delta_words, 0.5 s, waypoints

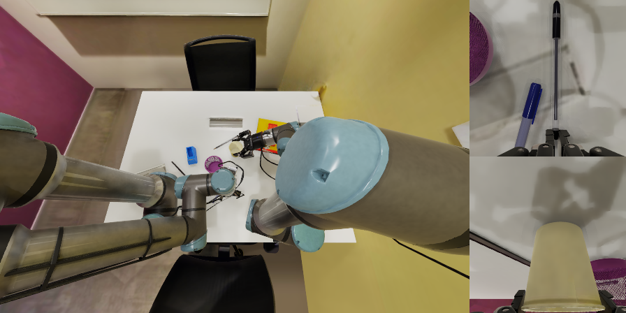R -3 691 305, -86 50 -6, 7 0 -100, 73. L -34 750 87, 0 100 0, 94 0 -33, 8. Camera 764, 0 94 35, 100 0 0

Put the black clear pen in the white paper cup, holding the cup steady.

R right 0 close 1 L up 101 away 1 tipaway 0 close 8
